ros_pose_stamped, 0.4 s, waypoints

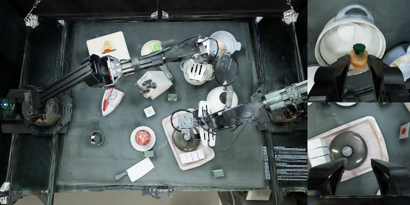R -85 -117 83, 0 35 -94, 100 -1 0, 47. L 165 -161 67, 12 -30 -95, 95 -25 19, 26. Camera -196 25 925, 24 1 -97, -1 -100 -1
right_pose: {position: {x: -0.0846, y: -0.1169, z: 0.0826}, orientation: {x: -0.698, y: -0.694, z: -0.124, w: 0.124}}
right_gripper: {position: 0.0475}
left_pose: {position: {x: 0.1654, y: -0.1607, z: 0.0668}, orientation: {x: 0.788, y: 0.594, z: -0.046, w: 0.158}}
left_gripper: {position: 0.0261}

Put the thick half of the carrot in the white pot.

right_pose: {position: {x: -0.0846, y: -0.1167, z: 0.0823}, orientation: {x: -0.698, y: -0.694, z: -0.124, w: 0.124}}
right_gripper: {position: 0.0462}
left_pose: {position: {x: 0.1659, y: -0.1698, z: 0.0568}, orientation: {x: 0.760, y: 0.618, z: -0.050, w: 0.196}}
left_gripper: {position: 0.0191}
